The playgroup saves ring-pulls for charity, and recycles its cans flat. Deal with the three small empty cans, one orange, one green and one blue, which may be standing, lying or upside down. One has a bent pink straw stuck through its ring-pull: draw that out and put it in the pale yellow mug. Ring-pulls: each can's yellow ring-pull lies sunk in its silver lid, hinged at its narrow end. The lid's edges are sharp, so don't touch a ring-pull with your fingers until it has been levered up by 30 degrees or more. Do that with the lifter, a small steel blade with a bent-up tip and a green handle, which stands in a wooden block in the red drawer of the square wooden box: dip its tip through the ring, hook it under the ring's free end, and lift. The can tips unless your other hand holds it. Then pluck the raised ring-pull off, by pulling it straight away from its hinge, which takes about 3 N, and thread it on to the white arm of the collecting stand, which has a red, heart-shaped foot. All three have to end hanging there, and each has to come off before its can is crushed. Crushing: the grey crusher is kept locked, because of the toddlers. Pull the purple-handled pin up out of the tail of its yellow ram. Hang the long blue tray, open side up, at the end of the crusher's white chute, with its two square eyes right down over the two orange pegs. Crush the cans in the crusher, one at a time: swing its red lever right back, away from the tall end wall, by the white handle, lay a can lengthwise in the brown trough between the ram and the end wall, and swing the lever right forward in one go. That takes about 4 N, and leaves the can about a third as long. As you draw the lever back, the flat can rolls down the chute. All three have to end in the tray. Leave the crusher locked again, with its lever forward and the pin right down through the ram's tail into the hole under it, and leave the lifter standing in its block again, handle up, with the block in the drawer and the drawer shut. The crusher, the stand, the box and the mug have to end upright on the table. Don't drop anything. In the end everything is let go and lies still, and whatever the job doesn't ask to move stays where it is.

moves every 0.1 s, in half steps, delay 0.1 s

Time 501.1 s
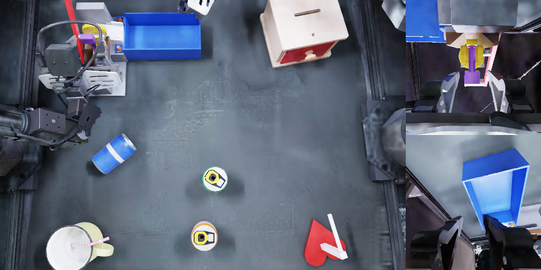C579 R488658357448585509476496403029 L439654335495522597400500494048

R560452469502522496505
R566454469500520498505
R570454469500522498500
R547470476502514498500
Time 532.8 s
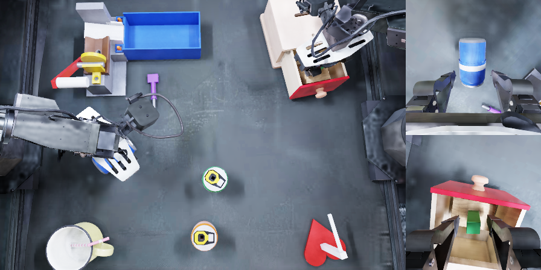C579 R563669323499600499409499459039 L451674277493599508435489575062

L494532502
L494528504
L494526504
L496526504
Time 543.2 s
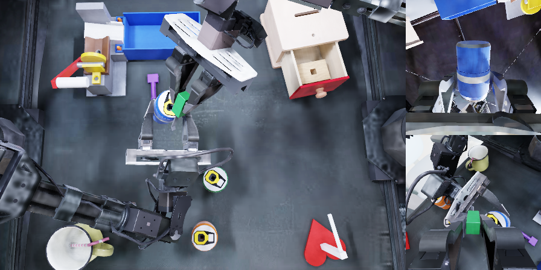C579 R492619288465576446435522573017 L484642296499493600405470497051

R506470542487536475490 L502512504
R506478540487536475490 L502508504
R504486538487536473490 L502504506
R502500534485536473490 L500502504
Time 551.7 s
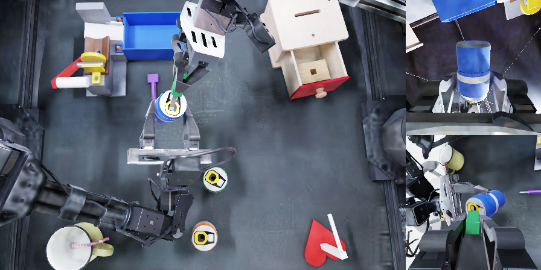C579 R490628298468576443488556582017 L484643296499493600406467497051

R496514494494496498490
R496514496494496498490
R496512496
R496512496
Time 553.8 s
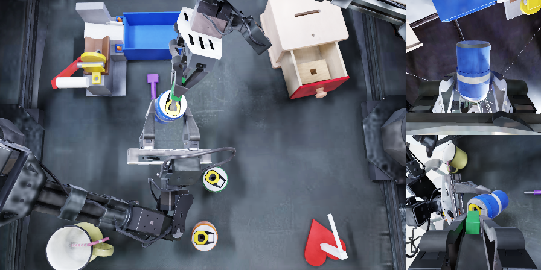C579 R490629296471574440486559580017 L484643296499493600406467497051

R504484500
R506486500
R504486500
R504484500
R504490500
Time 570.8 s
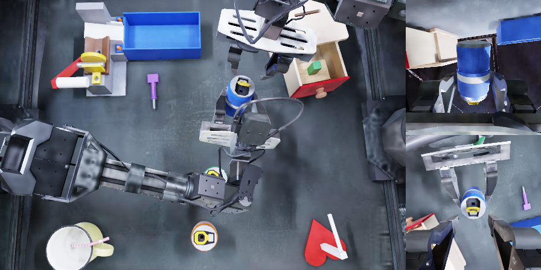C579 R521636308488598484402491520043 L518656307505524597401488508051

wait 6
R498506496504500498500
R496512494510500497500
R495522490508500496500
R497530490506500498500
R502526496
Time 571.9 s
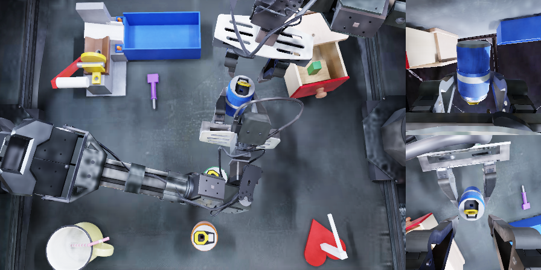C579 R519638306488599488402490519043 L518656307505524597401488508051

R504524496
R504526496
R504528496
R504522496
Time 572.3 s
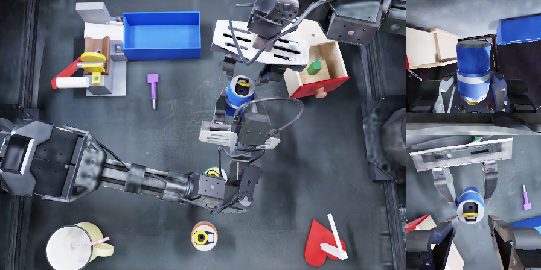C579 R519641306488599489402490520043 L518656307505524597401488508051

R504522496
R504522496
R504526496
R506520496
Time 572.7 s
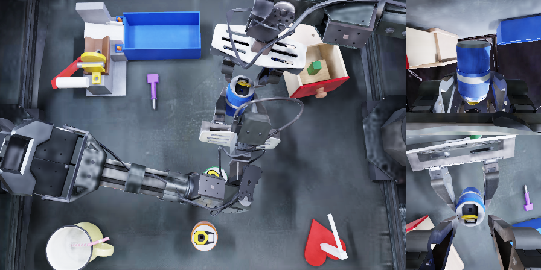C579 R518644306488599489403490520043 L518656307505524597401488508051

R506514494
R506510496
R506510496
R506510496
R506508496
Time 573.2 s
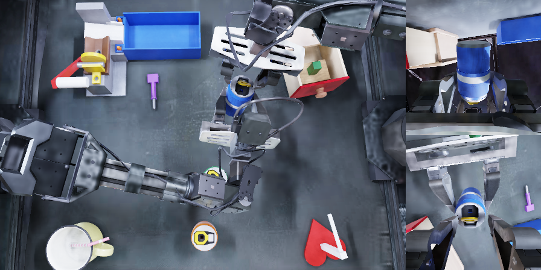C579 R519645306488599489402490520043 L518656307505524597401488508051

R506508498
R504504498
hold
hold
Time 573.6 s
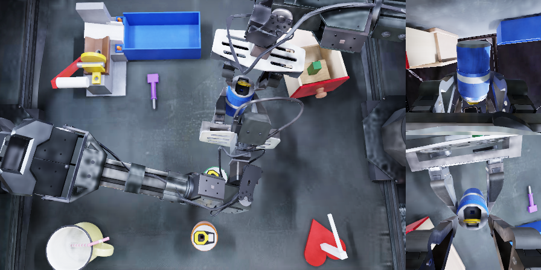C579 R519645305489599489402491520043 L518656307505524597401488508051

hold
R500500500500500498460
R500500500500500500460
R500500500500500500471
R500496502500500500477
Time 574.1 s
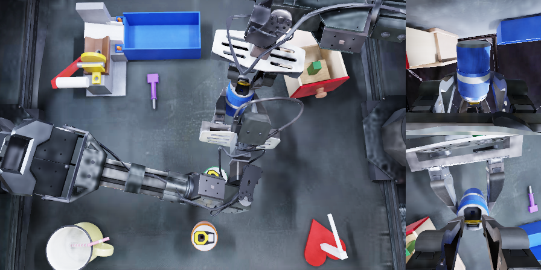C579 R519646305489599489402492520024 L518656307505524597401488508051

R500500500500500500477
R500498502500500500477
R500494498
R498488494
R498482492
R499476488
R497468484 L498504500
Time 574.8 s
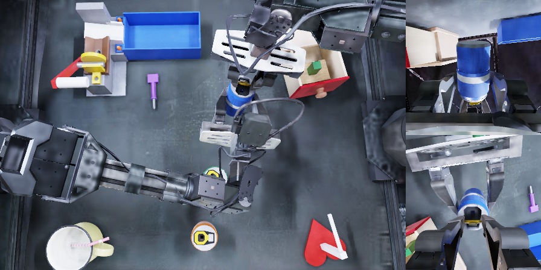C579 R519645305490599489402493520024 L519656306506523597401488509051

R495460480 L496504502
R495452478
R495448478
R497460486
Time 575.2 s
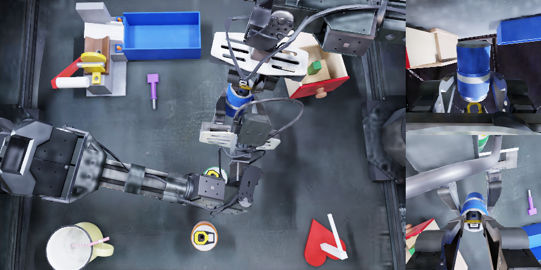C579 R519641302491599488402494520024 L518656306505524597401488508051

R496472494
R496482502
R496484502
R496484502
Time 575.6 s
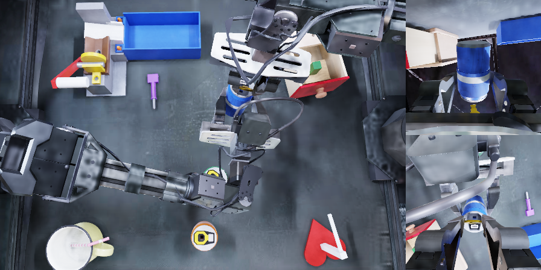C579 R519638300491599488402494520024 L518657307505524597401488508051

R496486500
R498488502
R498494502
hold
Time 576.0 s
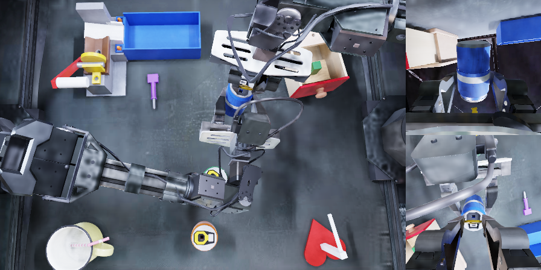C579 R519637300490599489402492520024 L518657307505524597401488508051

hold
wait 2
R502474498498496500490 L483494489496502508490
R504446496498494500490 L465488480491504516490
R511430489496490500490 L451472472485506519490
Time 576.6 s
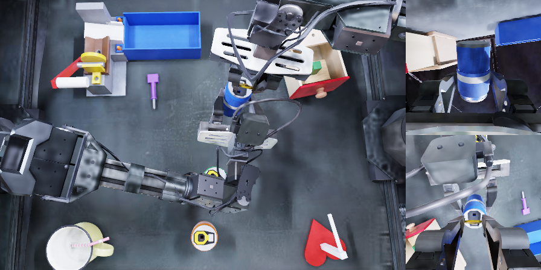C579 R519634300490599488402492519024 L516658307504525597402484508051

R515424481494488498490 L446462465481508519490
R517424479494488498490 L446460459479508519490
R528432467494486498490 L440462463477508519490
R534440454494484498490 L435460469477506517490
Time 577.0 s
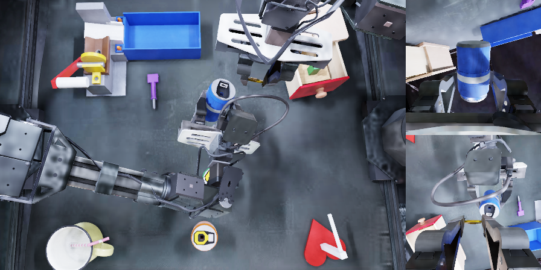C579 R522621298491599485401493514024 L506654303502535594405472513051

R537444448494482498490 L433460473475506517490
R543462440494482498490 L433460479473504515490
R547476436492482498490 L433460483471504513490
R551486432492484496490 L433460485471504511490
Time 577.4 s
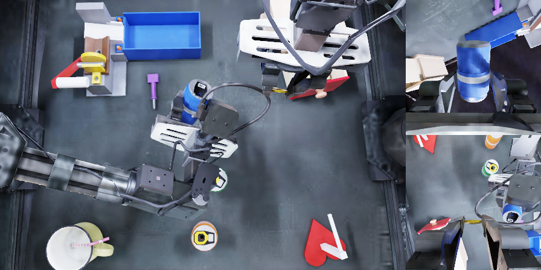C579 R528611289493598482400494505024 L494649301500548588409464520051

R553508433492484494490 L434460489472504507490
R553522433494484494490 L436462497470502504490
R553530433494486494490 L436462503470500504490
R551540436494488492490 L439462509468498500490
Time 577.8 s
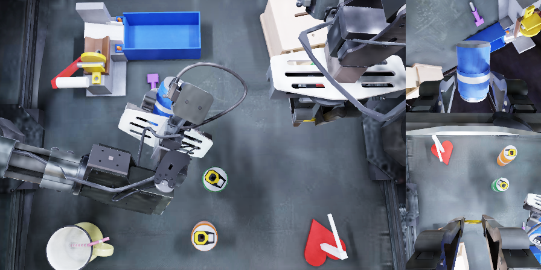C579 R538610278496597478400495496024 L483642299499562579411463528051

R549548438494488494490 L443462511468498498490
R547556438492488494490 L447462511468498496490
R545564442494488492490 L449462513470498493490
R543568448494488492490 L453464516470498491490
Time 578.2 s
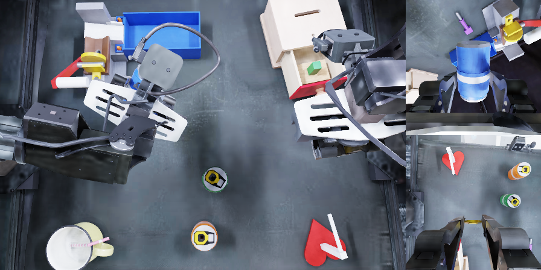C579 R546616267498597475401495489024 L473635302498575566411469532051

R541574450494488492490 L457462516471498489490
R526552465496492494490 L474478509478498493490
R524558469496492494490 L477476511480498491490
R526570469496492492490 L475472515479498489490
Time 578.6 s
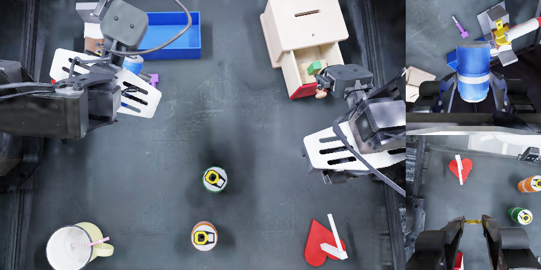C579 R552624260501596473402496483024 L466629305501584555408479534051

R530582463496490492490 L471462525477496485490
R523560473496492494490 L481476517483496489490
R521564479496492494490 L485474519485496485490
R519578481496490494490 L485468521483496483490
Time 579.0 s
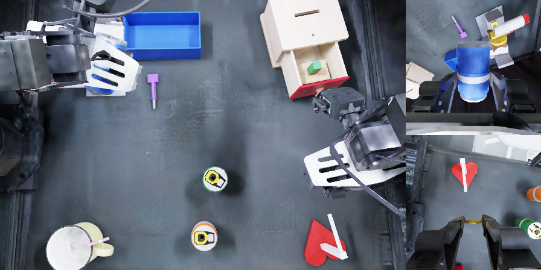C579 R555634255503595470402497479024 L460623309507589544406491533051

R521590477496488494490 L478458533479494479490
R517568483498492492490 L489470523485496485490
R517568485498494492490 L491464530487496481490
R517580485498492492490 L488458535487496477490
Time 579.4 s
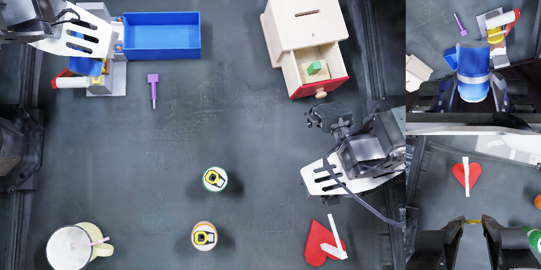C579 R557644252504595469403496475024 L456618314512592537404501529051

R517584483498490492490 L484450547487492473490
R519568479498494492490 L481452555487490473490
R521552475498496492490 L483456557487490471490
R519540475500496492490 L487460555489490473490
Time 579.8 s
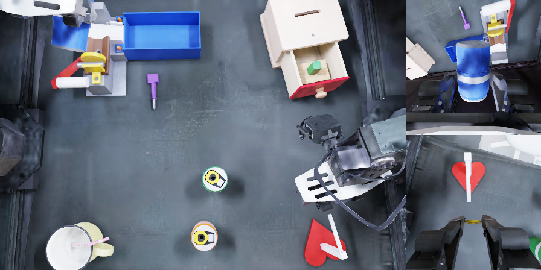C579 R558654249506594468404496471024 L450610324524592530404517522051

R517530483500498492490 L479472559493486480490
R514524493500500492490 L475480561495484484490
R512520499500500492490 L473486561497484488490
R512520501500500492490 L469504559494482494490
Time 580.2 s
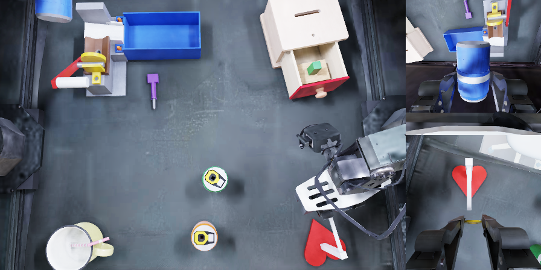C579 R559655247506594467405496470024 L443607334528591530404526510051

R512520501502500492490 L469524555492482500490
R512520501502500492490 L469538551490482503490
R510514501500500494490 L478562537484486509490
R504508500 L489580523479492513490
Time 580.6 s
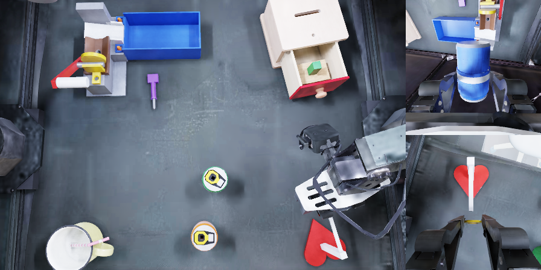C579 R560657247508594468405498470024 L436610342523592530403525498051

R502504500 L495588516475496515490
L506590506475500515490
L512592499473504515490
L520594491473506515490
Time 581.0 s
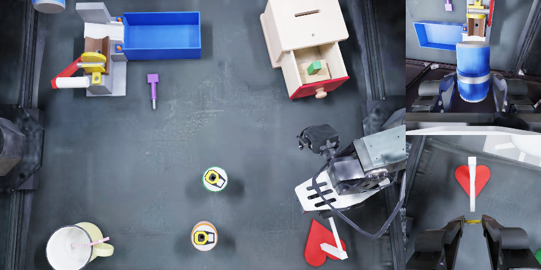C579 R561658247509594468405499470024 L433626344512598517401514491051

L520566493482506509490
L522562491484508509490
L527562489484508509490
L529564487484510509490
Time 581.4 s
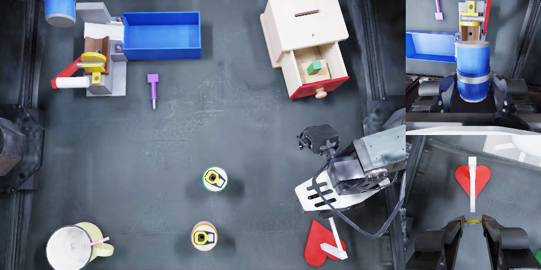C579 R561658247510594468405499470024 L434635343506599509401507492051

L527556487486508507490
L523546489488508505490
L520538491490506503490
L518534493494506502490
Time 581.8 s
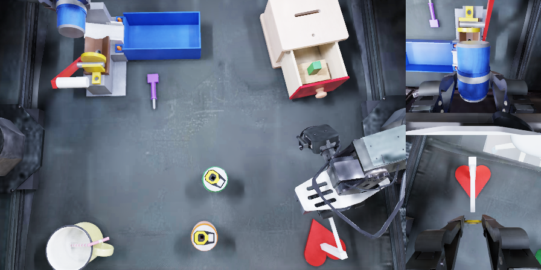C579 R561658247510594468405499470024 L436643342501600502400501494051

L516530493494504500490
L516528495494504500490
L516528493494504500490
L516528493494504500490
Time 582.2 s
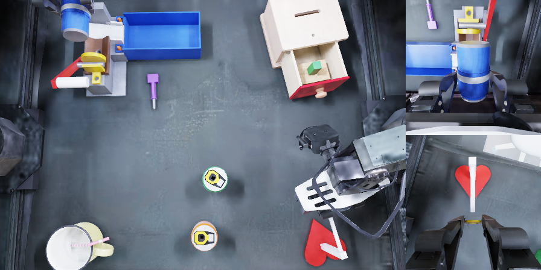C579 R561658247510594468405499470024 L436646342500600500400500495051

L516528493496504500490
L514520493496504500490
L514514493496504500490
L514512495
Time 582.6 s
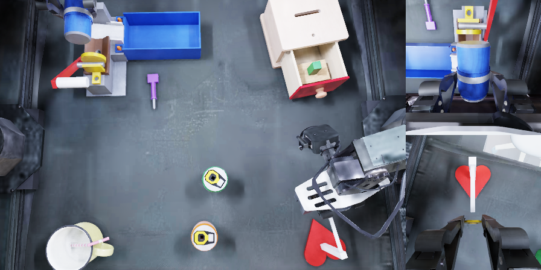C579 R561658247510594468405499470024 L437648342499600500400499495051

L514512495
L514510495
L514510495
L512504497
L508502498
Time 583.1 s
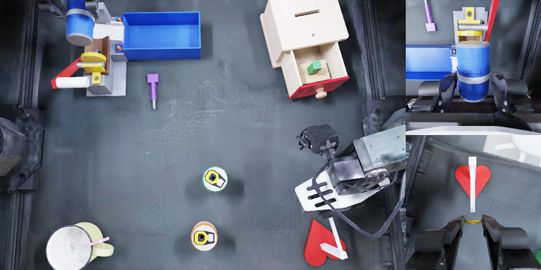C579 R561658247510594468405499470024 L438649341499600499400499496051

L504500500
hold
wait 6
R500500498 L502504498
R502500494 L504508496
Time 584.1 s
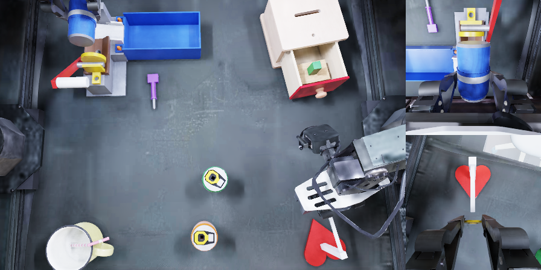C579 R561658247510594468405499470024 L438649341500600498400500496051

R504500490 L502516496
R505500484 L500522496
R509502474 L496536494
R510502468 L494546494
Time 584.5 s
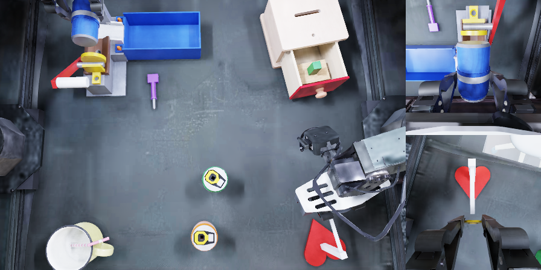C579 R561658245509594468405499470024 L440651342501600500400501497051

R512504465 L494556492
R512506463 L490562494
R514508463 L488560493
R512506465 L490558496
